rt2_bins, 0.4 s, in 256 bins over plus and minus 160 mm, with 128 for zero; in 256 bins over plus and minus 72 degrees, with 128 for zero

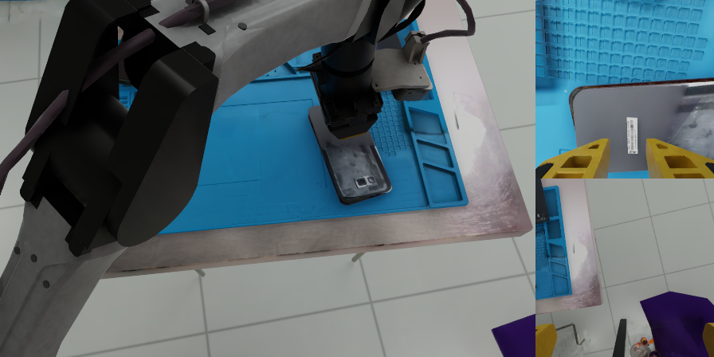R 277 -354 320, 47 1 -88, 1 -100 -1, 94. L 366 -32 40, 3 -13 -99, -97 -26 0, 22. Camera 42 61 570, 40 1 -92, 3 -100 1

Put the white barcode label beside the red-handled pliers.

0 128 128 128 128 128 128 0 128 128 124 128 128 128 195
